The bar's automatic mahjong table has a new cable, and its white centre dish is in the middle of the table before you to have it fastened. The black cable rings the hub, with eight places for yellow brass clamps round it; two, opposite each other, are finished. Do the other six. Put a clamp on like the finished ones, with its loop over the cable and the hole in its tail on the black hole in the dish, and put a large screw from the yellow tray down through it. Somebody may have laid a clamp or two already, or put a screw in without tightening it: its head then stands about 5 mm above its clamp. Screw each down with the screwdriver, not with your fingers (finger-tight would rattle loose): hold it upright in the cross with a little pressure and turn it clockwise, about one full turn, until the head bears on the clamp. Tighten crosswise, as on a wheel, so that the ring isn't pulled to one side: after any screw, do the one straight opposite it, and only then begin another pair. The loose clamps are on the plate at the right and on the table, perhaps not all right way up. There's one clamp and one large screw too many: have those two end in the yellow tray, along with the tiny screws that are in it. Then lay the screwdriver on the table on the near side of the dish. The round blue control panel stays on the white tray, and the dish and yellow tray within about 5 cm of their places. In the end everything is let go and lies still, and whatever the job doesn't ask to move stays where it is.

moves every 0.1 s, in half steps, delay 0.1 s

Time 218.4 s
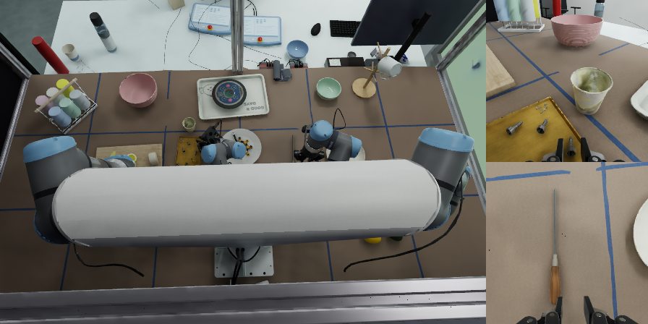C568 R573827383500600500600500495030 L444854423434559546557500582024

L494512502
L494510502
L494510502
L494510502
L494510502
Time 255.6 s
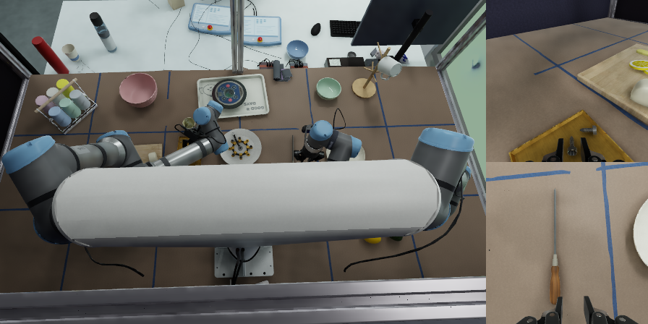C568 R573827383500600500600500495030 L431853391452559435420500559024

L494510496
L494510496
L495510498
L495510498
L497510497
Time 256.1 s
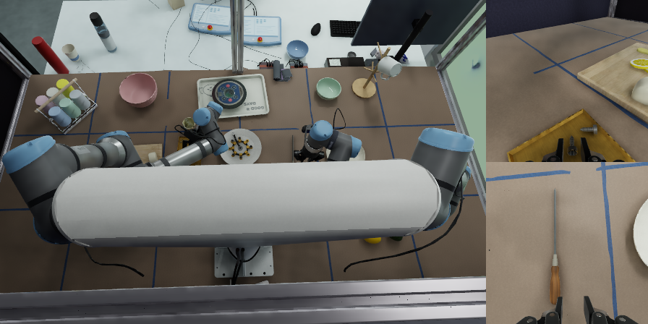C568 R573827383500600500600500495030 L431855391452559435420500559024

L497510497
L496510495
L496510495
L496510495
L495508498
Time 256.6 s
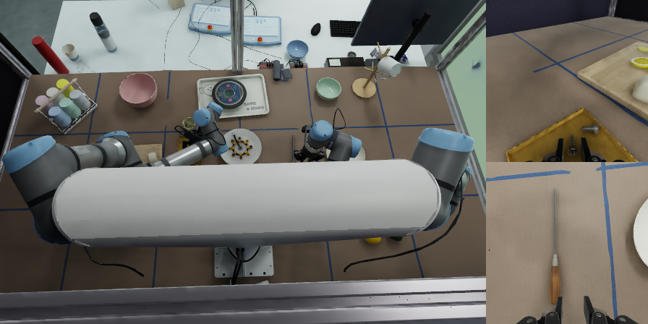C568 R573827383500600500600500495030 L430856390452559435420500560024

L495506498
L495506498
L497504499
L497504499
L497502499
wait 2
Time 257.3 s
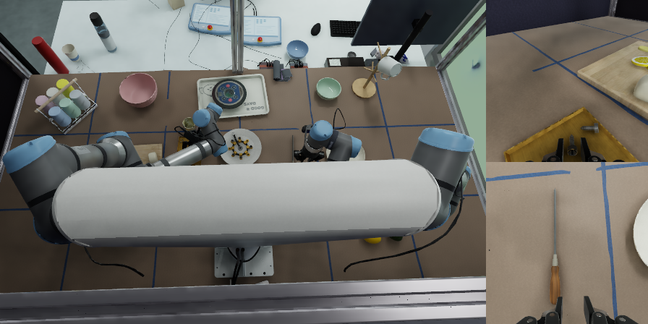C568 R573827383500600500600500495030 L430857390452559435419500559024

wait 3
L500500500500502500476
L500500500500502500476
L500500500500502500476
hold
L500498500500502500488
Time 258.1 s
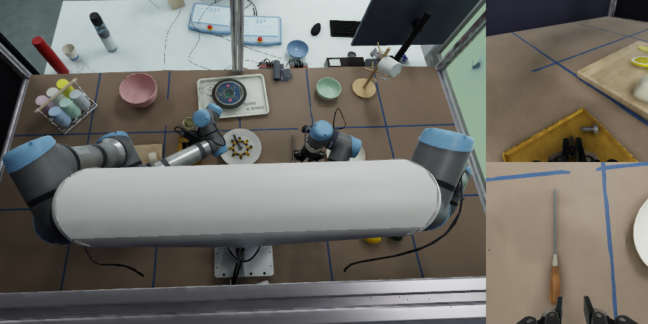C568 R573827383500600500600500495030 L430857390451558435420500560012

L503498501500500500488
L500466500500500500488
L500436500
L517404508499512487490
L530382518499522477490
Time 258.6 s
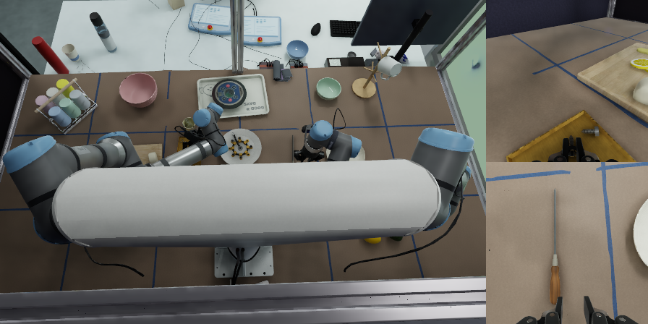C568 R573827383500600500600500495030 L430852390451558435420500561012

L558370529496534467490
L585364539496540460490
L603362547497544458490
L589392540498534466490
L595390544498536466490
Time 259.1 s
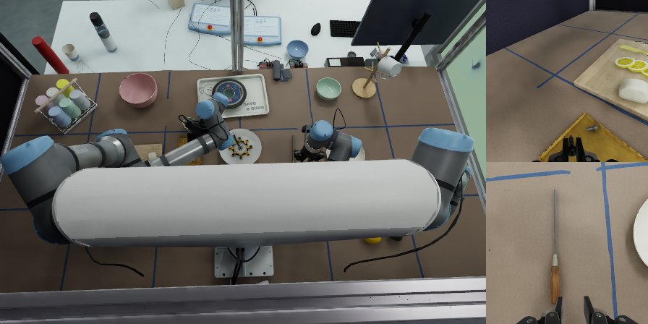C568 R573827383500600500600500495030 L441833394451566443434515574012

L601388546498536466490
L611378550497540462490
L590400542498532470490
L563428529499522478490
L537456519499514487490
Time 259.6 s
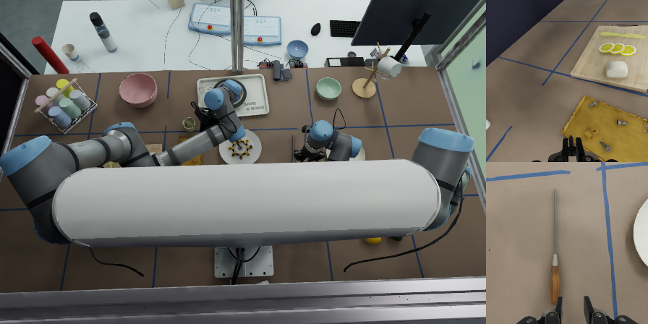C568 R573827383500600500600500495030 L456817401453574451453526584012

L518476512499506494490
L509488507
L504492505
L502496504
hold
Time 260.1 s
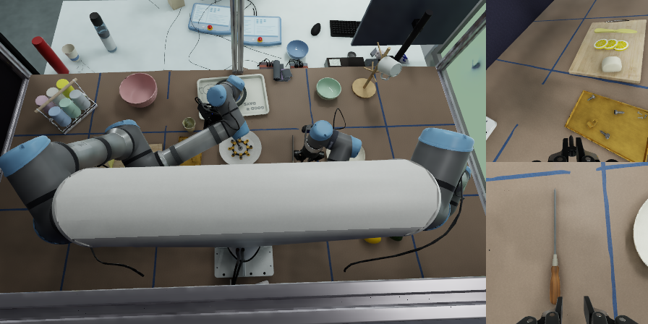C568 R573827383500600500600500495030 L458815402454575452456527585012

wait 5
L503506503501502497490
L515516509498508490490
L532532519494518476490
L553550532492528462490
L576566543488542448490
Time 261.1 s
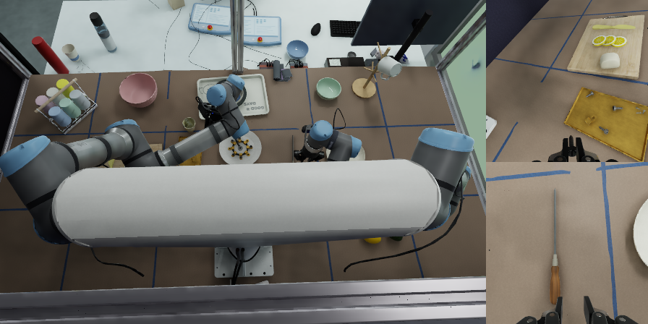C568 R573827383500600500600500495030 L460817403457577453460531587012

L597576554488554433490
L615584559486564423490
L629588562487576414490
L638586562488584407490
L642580560491590404490
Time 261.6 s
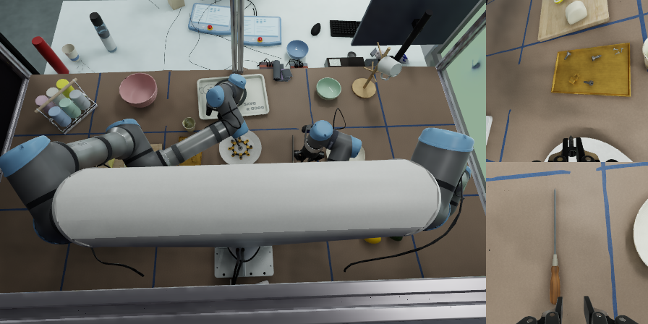C568 R573827383500600500600500495030 L475829412474587458502544590012

L641572554495596404490
L636562548498598405490
L628552538502596410490
L616540530505592415490
L601532522508586422490
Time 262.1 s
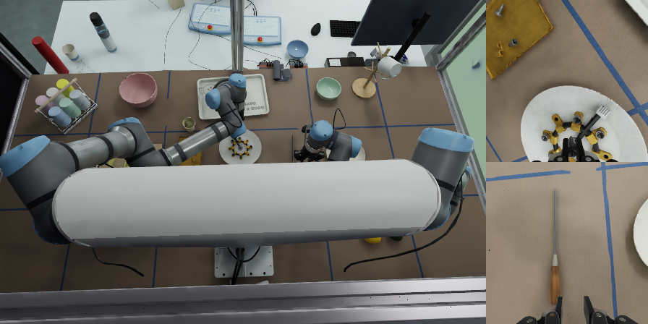C568 R573827383500600500600500495030 L495840420500593463563529572012

L586522513508576433490
L569516507508562444490
L549510503507546460490
L532504499504530474490
L521502498502518484490
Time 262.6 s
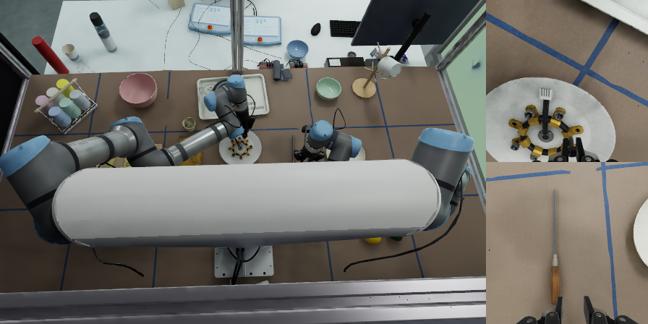C568 R573827383500600500600500495030 L506843422516592464588504547012

L512500497500510491490
L507500497500504496490
L506500498
L504500498
hold
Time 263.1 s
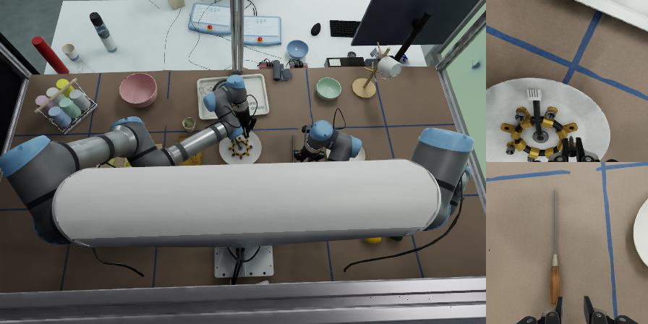C568 R573827383500600500600500495030 L507843422518591464590500544012

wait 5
L500502500
L500504500
L500506500
L500508500
L500510500
L500510500
L500510500
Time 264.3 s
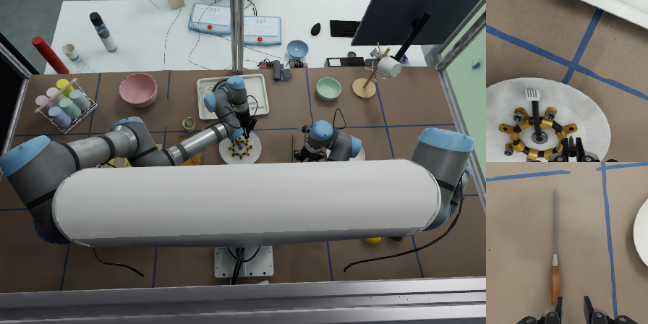C568 R573827383500600500600500495030 L507844422518591463590501544012

L500508500
L500508500
L500508500
L500508500
L502508499
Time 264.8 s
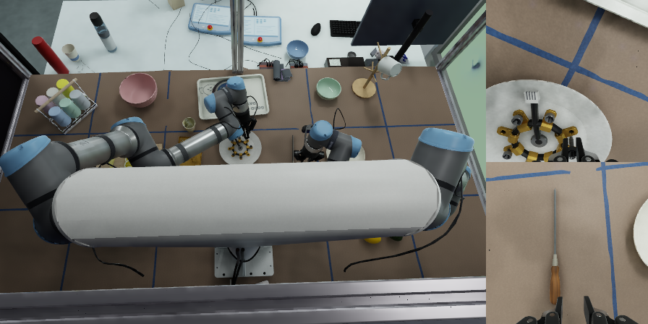C568 R573827383500600500600500495030 L507845422517591463590501544012

L502508499
L502506499
L500504500
hold
hold
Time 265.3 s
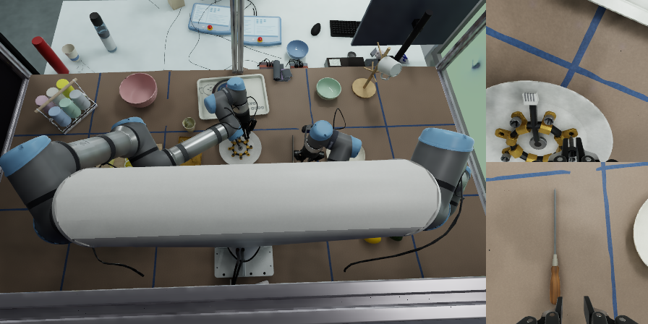C568 R573827383500600500600500495030 L507846422518591464590500544012

hold
L500502500
L500504500
L500506500
L500508500
L500508500
L500508500
L500506500
L500504500
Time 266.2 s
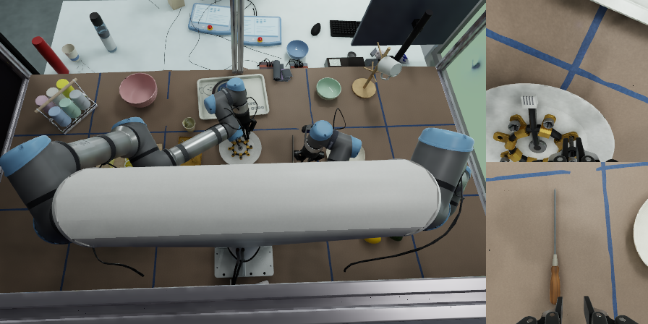C568 R573827383500600500600500495030 L507847422518591463590500544012

hold
hold
hold
hold
L500500500500500500514
L500500500500500500506
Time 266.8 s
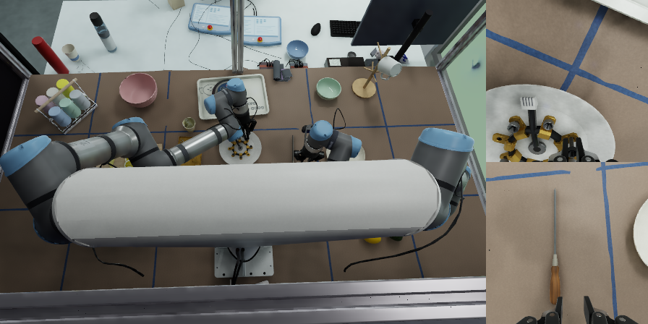C568 R573827383500600500600500495030 L507848422518591463590500544012

L500500500500500500506
L500500500500500500506
hold
hold
hold
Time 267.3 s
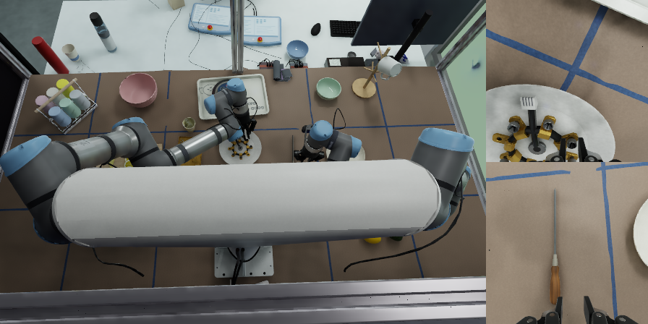C568 R573827383500600500600500495030 L507848422518591464590500544018

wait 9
L500498500
L500470500
L500440500
L483406496495516498500
L461386495488530498500
L428372485482544499500
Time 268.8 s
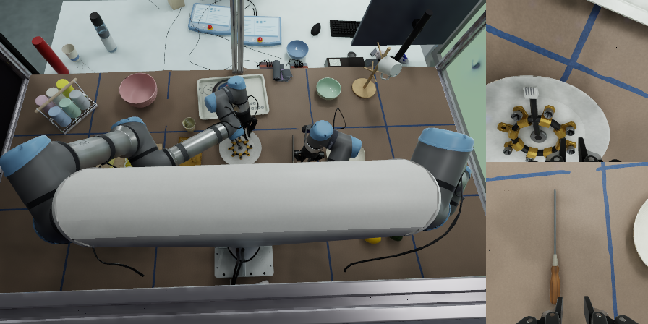C568 R573827383500600500600500495030 L507840421517591462591501541018

L401364478478552499500
L418392481481542497500
L440422487488530497500
L464452492492516497500
L481474497497508499500
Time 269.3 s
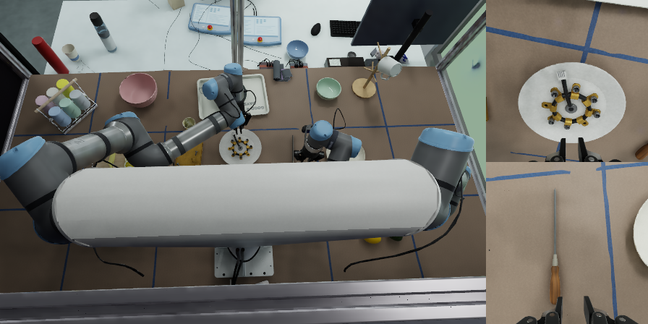C568 R573827383500600500600500495030 L496825419508587451598503521018

L489488500
L492494501
L494498502
L496500502
hold
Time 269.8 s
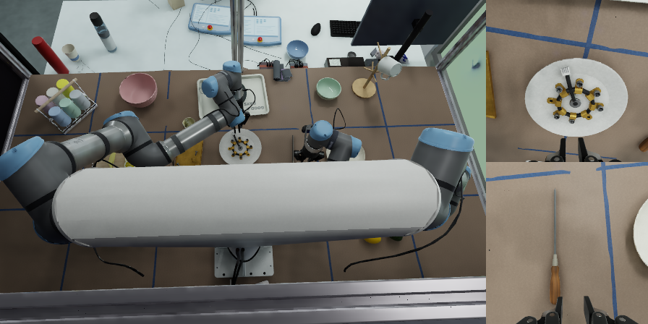C568 R573827383500600500600500495030 L495823419507587451598503519018

hold
hold
hold
hold
L493508499
L470522496498508501500
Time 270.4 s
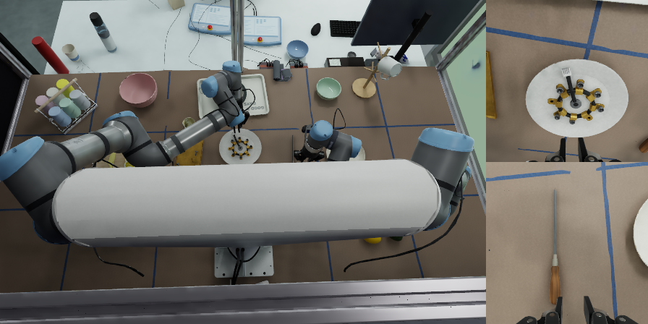C568 R573827383500600500600500495030 L494823419507587451598503519018

L437542490496516500500
L399564483494526501500
L360584474489536500500
L330596465485542500500
L309602457482548499500
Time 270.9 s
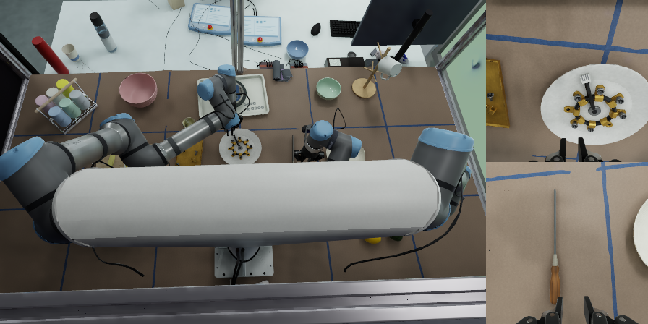C568 R573827383500600500600500495030 L481831417501585448600503508018

L298600451480550498500
L300592445478548499500
L312578444477544497500
L341562449479538496500
L380546459483528496500
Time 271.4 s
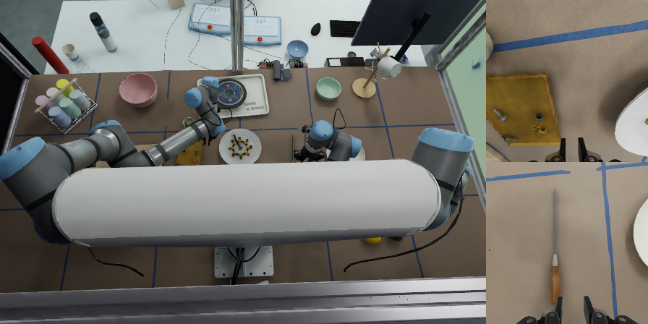C568 R573827383500600500600500495030 L452845410488580441599502483018

L422528471488518498500
L454516481493512499500
L477508488496506500500
L491504493
L498502494
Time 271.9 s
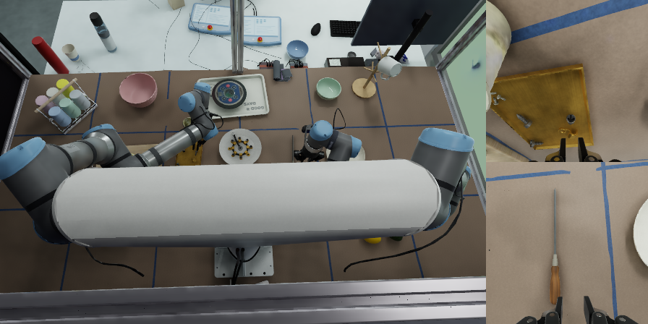C568 R573827383500600500600500495030 L442849407484577438597500476018

L500502496
hold
hold
hold
hold
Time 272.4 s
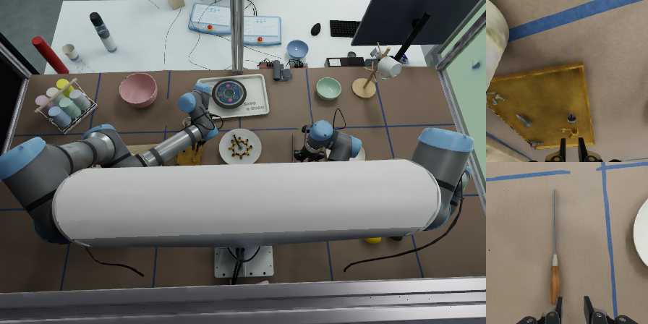C568 R573827383500600500600500495030 L442849406484576438597500475018

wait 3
L501504502500500500506
L501510502500500500506
L501516502500500500506
L503518501500500500506
L503518501
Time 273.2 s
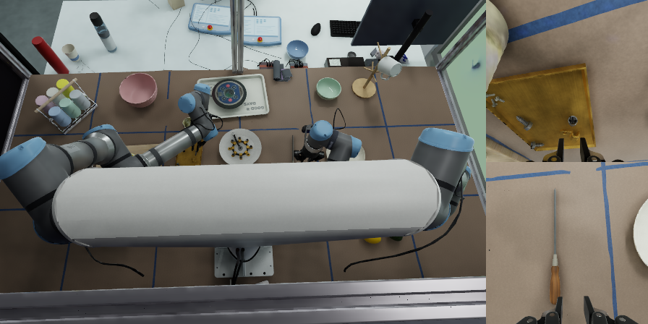C568 R573827383500600500600500495030 L442851406484576437597500475024

L503516501
L503516501
L503514501
L503512501
L505510502
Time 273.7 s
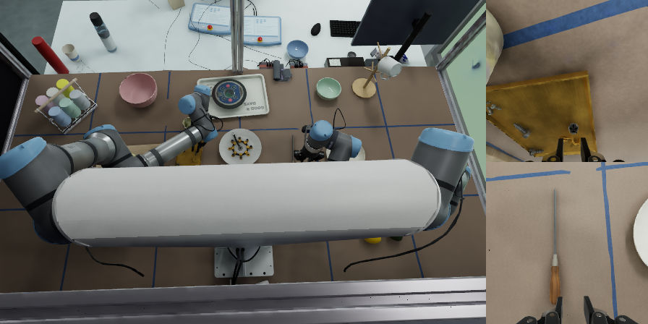C568 R573827383500600500600500495030 L441853406484576437597501475024

L505510502
L505508502
L504508500
L503508501
L503508501
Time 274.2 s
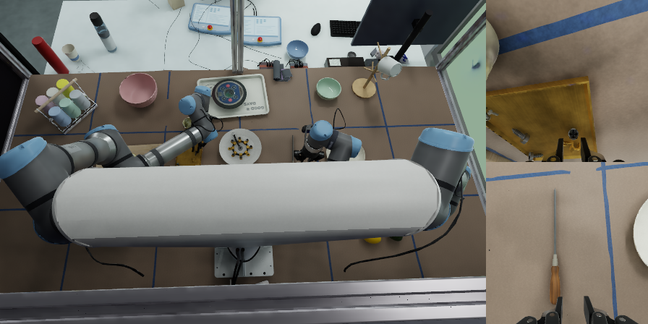C568 R573827383500600500600500495030 L442855406484576437597501475024

L503508501
L503506501
L504506500
L504506500
L504506500
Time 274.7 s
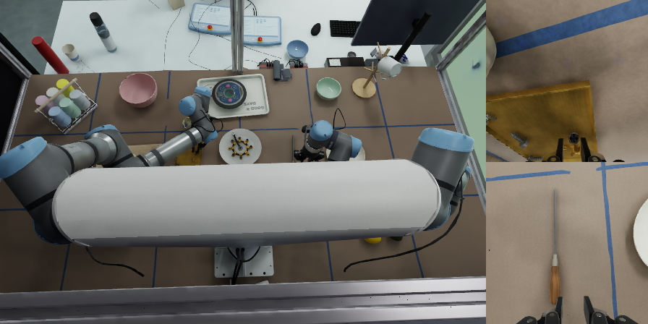C568 R573827383500600500600500495030 L441856406484576437597501475024

L504506500
L503506501
L503504501
L503502501
L503500501
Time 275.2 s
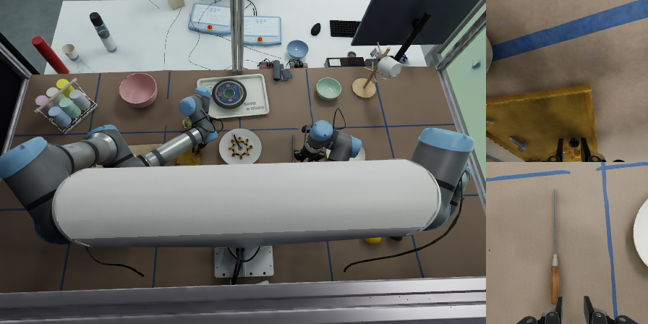C568 R573827383500600500600500495030 L441857406484576437597501475024

L504498500
L504498500
L503498501
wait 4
L500500500500500500476
L500500500500500500476
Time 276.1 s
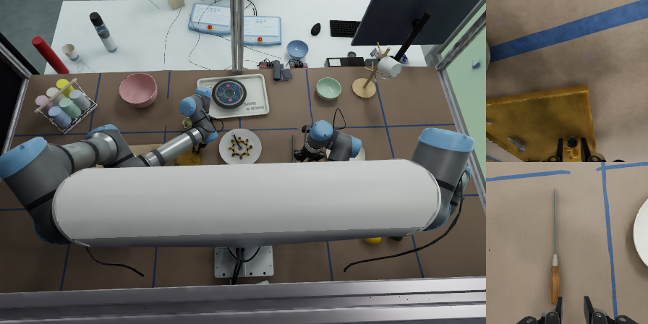C568 R573827383500600500600500495030 L442857406484576437597500475024

L500500500500500500476
hold
L500500500500500500488
L500500500500500500488
L500468500500500500488
L500436500
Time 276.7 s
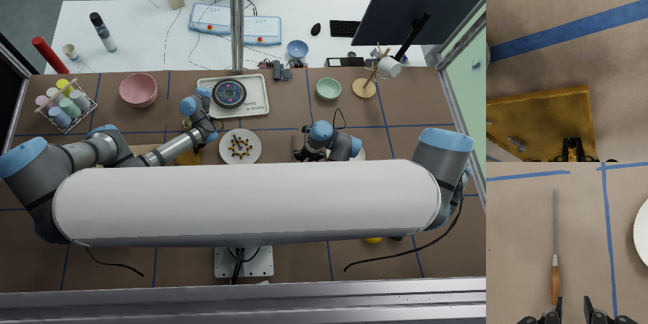C568 R573827383500600500600500495030 L442857406484576437597500475012

L515406500515502494490
L526388500530502489490
L555380496546504485490
L582374493556504482490
L601372491559504481490
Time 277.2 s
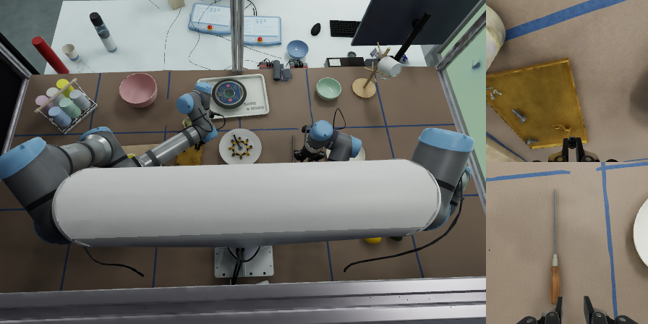C568 R573827383500600500600500495030 L447842406487584448596499474012

L616372487561504480490
L623372486563504479490
L627370486563504479490
L619370488563504479490
L611368489563504479490
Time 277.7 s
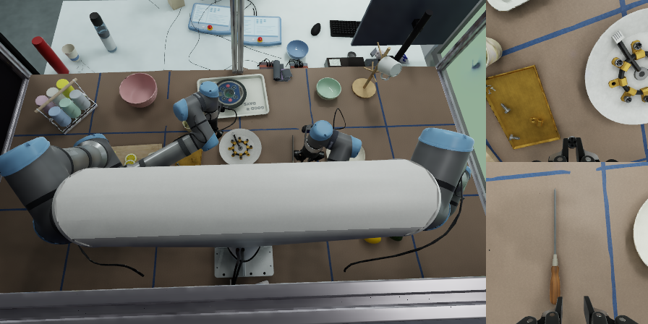C568 R573827383500600500600500495030 L467820404496598482595498470012

L580368494562504477490
L551368497562506477490
L528400499547504484490
L513432499532502488490
L504462500519500494490
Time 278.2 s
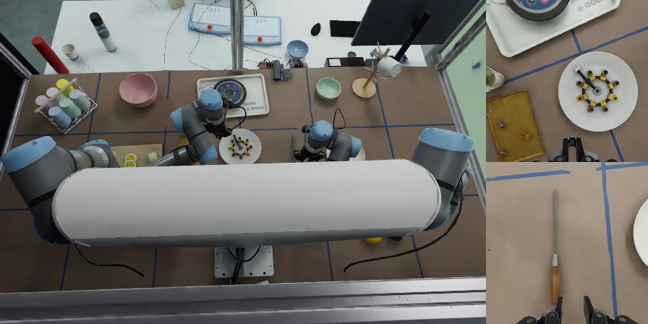C568 R573827383500600500600500495030 L475804404505600508594498467012

L502482499509500496490
L500492500
hold
hold
hold
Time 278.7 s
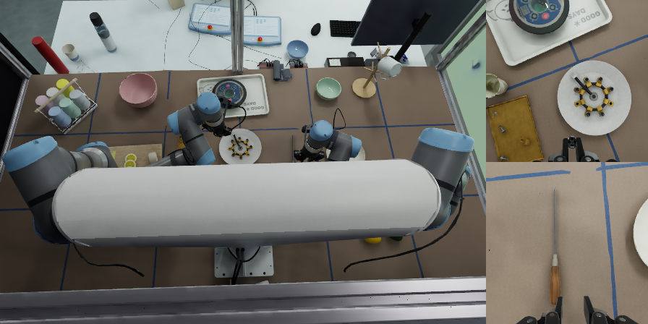C568 R573827383500600500600500495030 L476802404507599512594497467012

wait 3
L505510502503500501490
L519532509509502500490
L543564518518506501490
L568600527530508498490
L595630528540510496490
L616652521548510490490
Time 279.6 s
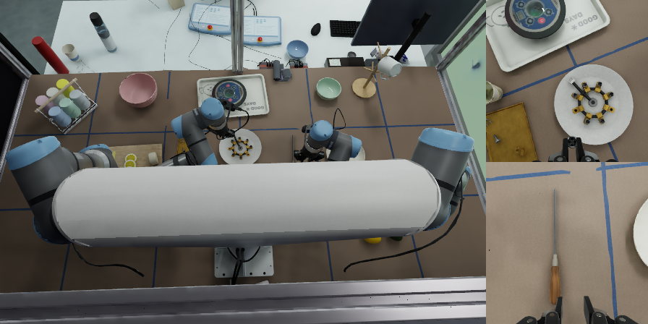C568 R573827383500600500600500495030 L481810406507598520594500465012

L630662507553508486490
L635662489555506481490
L627650471551502478490
L612630458546500476490
L590606452541498478490
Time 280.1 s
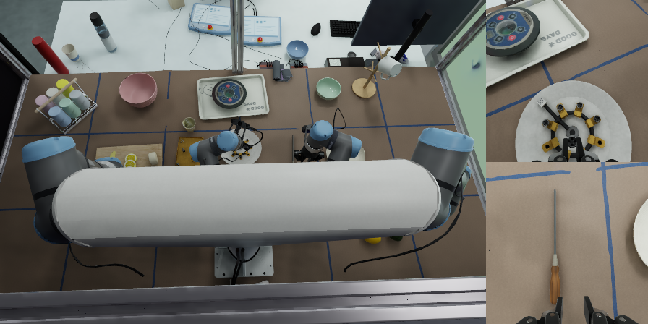C568 R573827383500600500600500495030 L501834406516588545592503462012

L564576457530498483490
L541548469520498487490
L522528482512500493490
L511514491505500496490
L505508496
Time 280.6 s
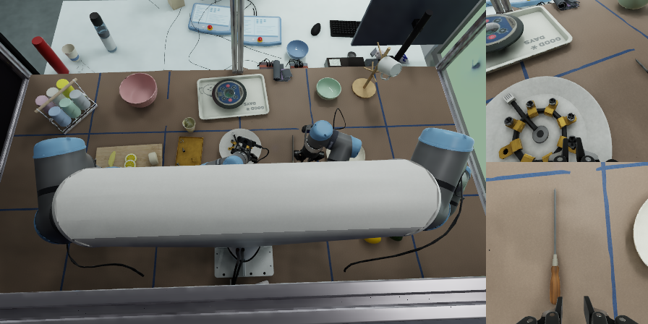C568 R573827383500600500600500495030 L509843401523580556593500462012

L502504499
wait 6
L500502500
L500504500
L500506500
L500506500
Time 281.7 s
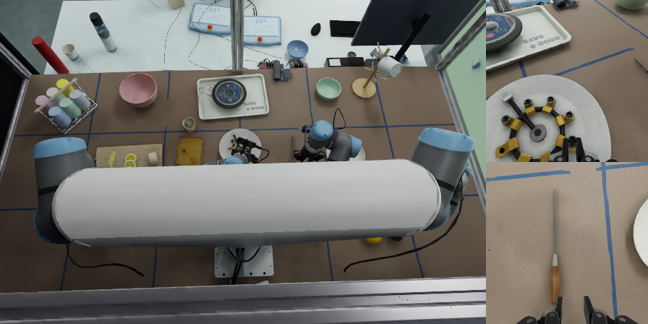C568 R573827383500600500600500495030 L509844401523580556593500462012

L502508499
L502508499
L502508499
L502508499
L502506499
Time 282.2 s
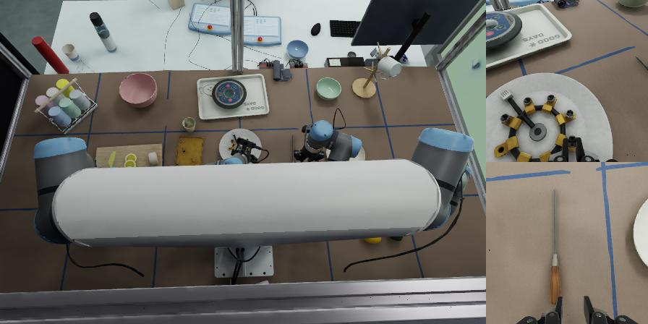C568 R573827383500600500600500495030 L509845401523580556593500462012

L503506501
L503506501
L503506501
L503506501
L502504499
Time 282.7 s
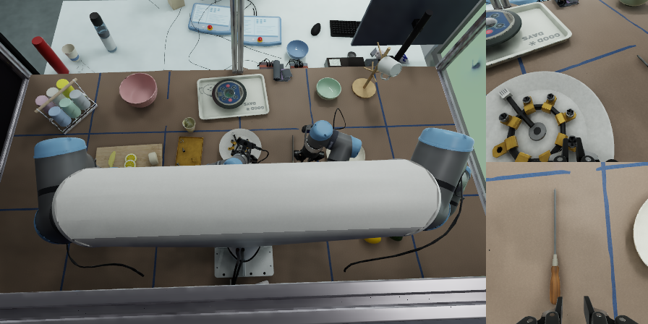C568 R573827383500600500600500495030 L509847401523580556593500462012

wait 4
L502502499
L502504499
L502506499
L501506502
L501506502
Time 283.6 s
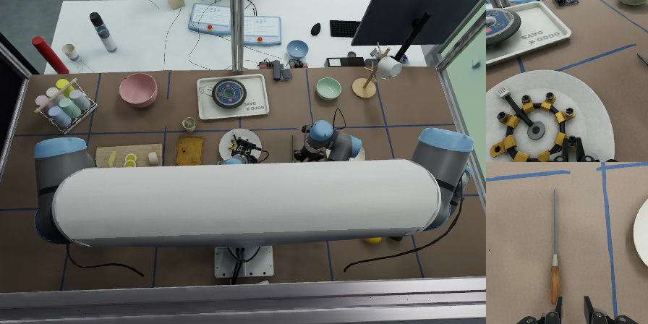C568 R573827383500600500600500495030 L509848401523580556593500462012

L501504502
hold
hold
hold
hold
L500500500500500500514
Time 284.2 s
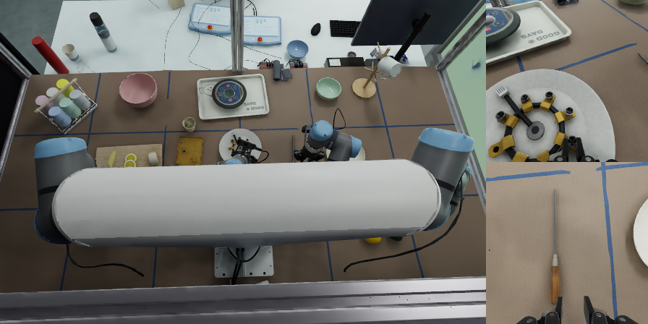C568 R573827383500600500600500495030 L509848401523580556593500462012

L500500500500500500506
L500500500500500500506
L500500500500500500506
hold
hold
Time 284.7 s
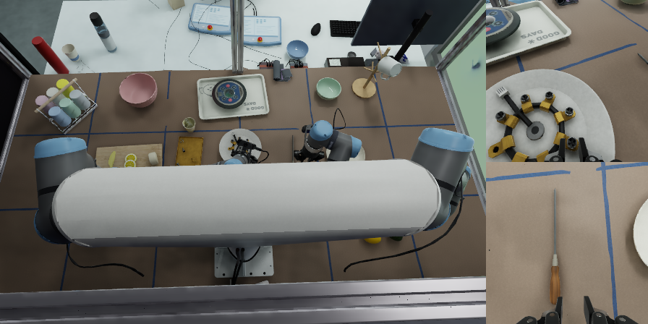C568 R573827383500600500600500495030 L509848401523580556593500462018

L500470500
L500440500
L489420500502486499500
L476412504503474501500
L454412505503460501500
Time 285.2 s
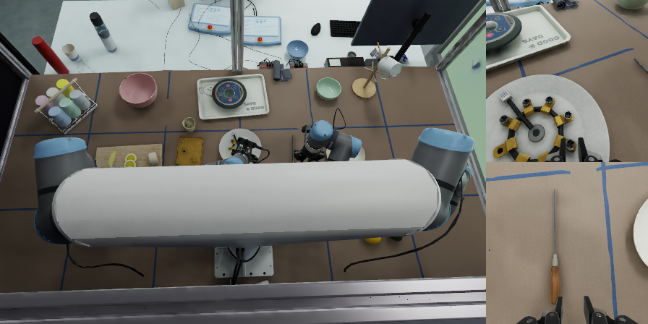C568 R573827383500600500600500495030 L508840401520579557594500466018

L437414506503452501500
L447436503503462501500
L461456502502474499500
L476476500502484499500
L487488499502492499500
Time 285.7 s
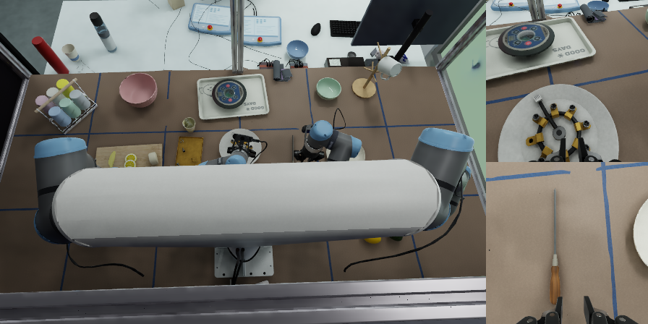C568 R573827383500600500600500495030 L502831402510579561599500483018

L493494499
L495498498
hold
hold
hold
